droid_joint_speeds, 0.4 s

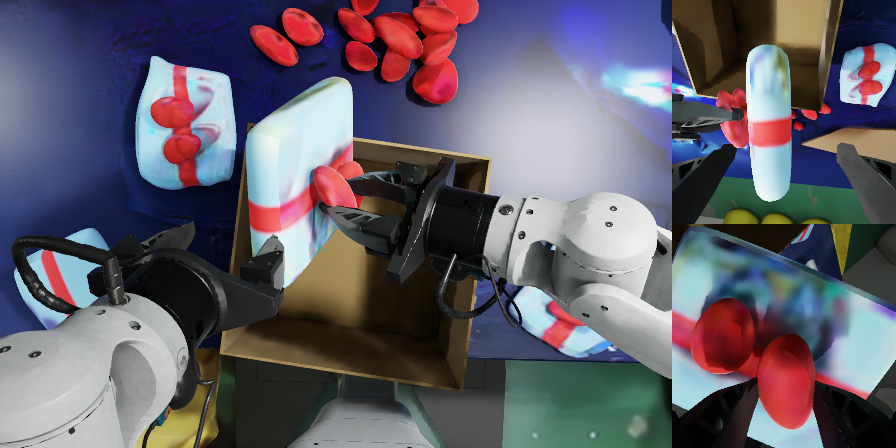R joints 4 -23 14 -124 -41 -39 6, 350 31 461, 20 91 -35, -73 38 57, 36. L joints 85 51 -133 -106 -47 -47 -77, 308 117 555, 38 -17 -91, 7 98 -16, 82. Camera 336 -9 1098, -2 6 -100, 2 -100 -6

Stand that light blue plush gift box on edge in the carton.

[-0.17, -0.04, 0.17, -0.01, 0.01, -0.03, 0.07, 1.00, -0.01, 0.01, 0.02, 0.00, 0.00, -0.01, 0.01, 0.00]
